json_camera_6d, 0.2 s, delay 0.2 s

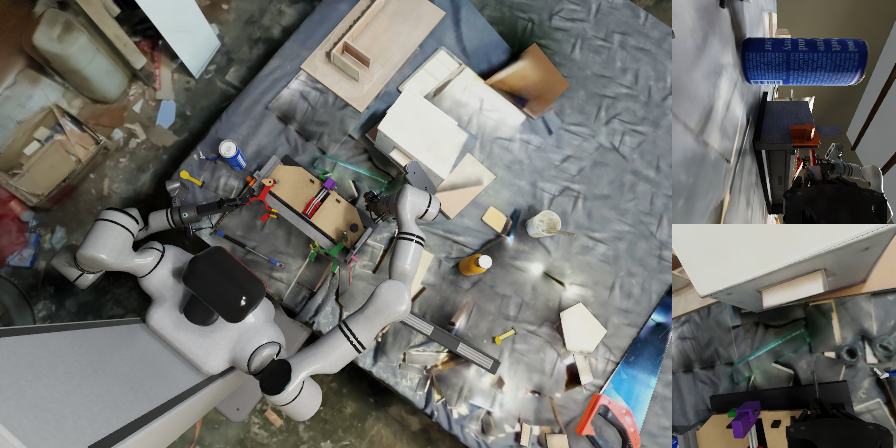R 96 -48 1232, -24 -2 97, 61 77 17, 10. L -255 -65 1263, 97 -23 4, 0 -17 -99, 14. Camera 1321, 0 -17 -98
{"right": {"position": [0.096, -0.048, 1.232], "rotation": [0.754, -0.635, 0.170, 0.612, 0.772, 0.170], "gripper": 0.010}, "left": {"position": [-0.255, -0.065, 1.263], "rotation": [-0.231, -0.959, 0.165, -0.003, -0.169, -0.986], "gripper": 0.014}}

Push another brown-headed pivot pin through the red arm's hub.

{"right": {"position": [0.047, -0.066, 1.206], "rotation": [0.808, -0.501, 0.310, 0.463, 0.865, 0.192], "gripper": 0.000}, "left": {"position": [-0.255, -0.065, 1.263], "rotation": [-0.230, -0.959, 0.163, -0.002, -0.167, -0.986], "gripper": 0.000}}
